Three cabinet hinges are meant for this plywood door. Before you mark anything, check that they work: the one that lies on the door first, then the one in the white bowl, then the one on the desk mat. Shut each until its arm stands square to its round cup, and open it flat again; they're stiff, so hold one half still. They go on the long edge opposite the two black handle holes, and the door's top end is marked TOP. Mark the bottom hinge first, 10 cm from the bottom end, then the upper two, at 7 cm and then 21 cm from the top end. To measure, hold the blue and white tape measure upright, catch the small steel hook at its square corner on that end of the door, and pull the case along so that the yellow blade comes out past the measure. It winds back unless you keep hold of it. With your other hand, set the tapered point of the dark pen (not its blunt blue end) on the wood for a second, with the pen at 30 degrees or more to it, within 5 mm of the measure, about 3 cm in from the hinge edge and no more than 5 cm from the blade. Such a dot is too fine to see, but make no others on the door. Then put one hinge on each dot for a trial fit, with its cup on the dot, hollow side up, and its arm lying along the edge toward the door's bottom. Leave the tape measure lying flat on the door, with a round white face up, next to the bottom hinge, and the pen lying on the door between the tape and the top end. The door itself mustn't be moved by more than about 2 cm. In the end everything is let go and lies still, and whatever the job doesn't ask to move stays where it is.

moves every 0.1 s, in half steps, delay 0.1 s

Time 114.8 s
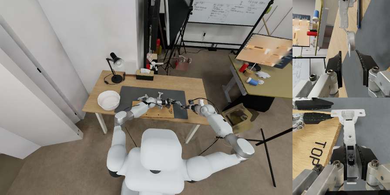C552 R599770431458570558591532528016e650700298 L585771445591528529481593469020e451726365

R502504497503512495490e504482488 L450480474
R504508491507520490490 L466484479
R502512487509530487490 L485492482
R493516478510532485490 L499498484
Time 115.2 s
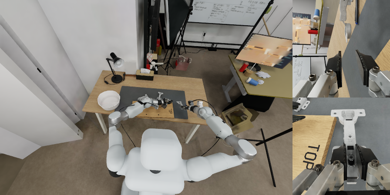C552 R602771430473569567596524513016e651699295 L578768443591528529481593470020e442725364

R487516476512530486490 L499500492
R490518476510532485490 L499502494
R493520475510536485490 L499502494
R488518479512534486490 L499500494
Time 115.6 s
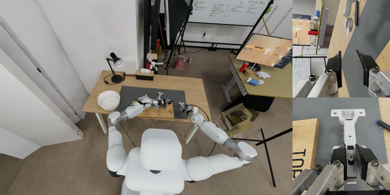C552 R603774427501564577599513488016e650702296 L577768442591529529480593470020e441725364

R489522478510534485490
R493522478510536483490
R491522479512536484490
R492526480510536485490
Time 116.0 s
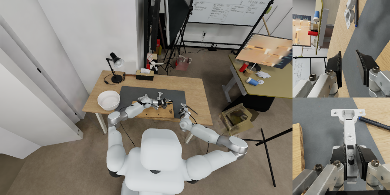C552 R603777423530554578592503462016e646707308 L577768442592529528480593470020e441725364

R497532480510534485490
R498542489508524489490e461554551
R501556491502514494490e470550528
R508544496500508497490
